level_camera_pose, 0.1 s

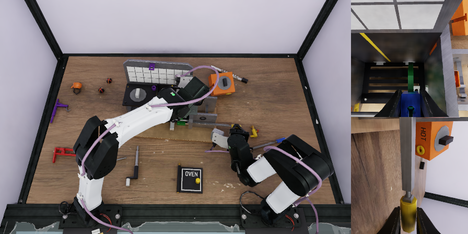R 242 916 498, 12 33 93, 2 -94 33, 14. L 32 817 552, 6 77 64, 100 -1 -8, 17. Camera 979, 1 86 51, 100 -1 0
R561729374512533593502406533014 L508704388506577564600499492017

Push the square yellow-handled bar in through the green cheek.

R560728374508533594501405533000 L508704388506577564600499492000
